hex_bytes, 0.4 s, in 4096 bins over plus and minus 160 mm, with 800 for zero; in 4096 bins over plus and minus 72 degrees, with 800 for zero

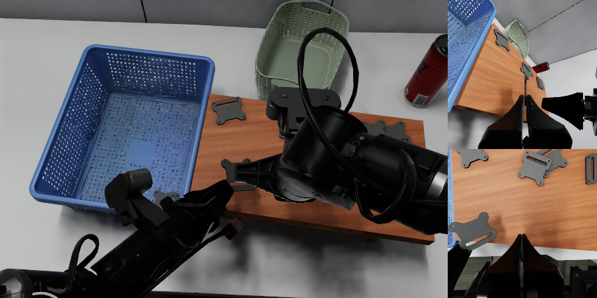R 86 507 229, 2 95 31, 100 0 -6, 0. L -2 512 218, 62 32 72, 52 -85 -6, 3. Camera 691, 0 88 48, 100 0 0

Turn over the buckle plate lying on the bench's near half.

800800800800800800FFF813821813801807D36FFF
